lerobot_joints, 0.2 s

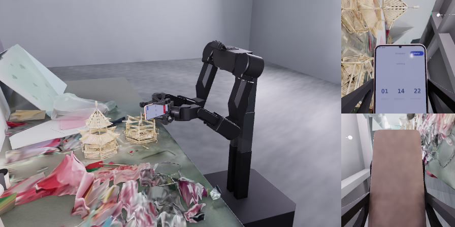R joints -25 -9 13 -88 -91 -25 63, 468 97 213, 20 98 4, -2 4 -100, 79. L joints 17 1 8 107 82 34 -49, 508 133 213, 79 -61 -4, 2 -5 100, 79. Camera 997 1682 791, -33 -88 -34, -94 35 0
{"right_j1.pos": -24.8, "right_j2.pos": -8.8, "right_j3.pos": 13.4, "right_j4.pos": -88.3, "right_j5.pos": -90.7, "right_j6.pos": -24.9, "right_j7.pos": 62.7, "right_grip.pos": 79, "left_j1.pos": 16.5, "left_j2.pos": 1.4, "left_j3.pos": 8.0, "left_j4.pos": 107.5, "left_j5.pos": 82.2, "left_j6.pos": 34.1, "left_j7.pos": -48.7, "left_grip.pos": 79}

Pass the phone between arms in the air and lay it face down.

{"right_j1.pos": -24.8, "right_j2.pos": -8.8, "right_j3.pos": 13.5, "right_j4.pos": -88.2, "right_j5.pos": -90.5, "right_j6.pos": -24.4, "right_j7.pos": 62.6, "right_grip.pos": 64, "left_j1.pos": 16.8, "left_j2.pos": 1.1, "left_j3.pos": 7.8, "left_j4.pos": 107.4, "left_j5.pos": 82.3, "left_j6.pos": 34.2, "left_j7.pos": -48.8, "left_grip.pos": 67}
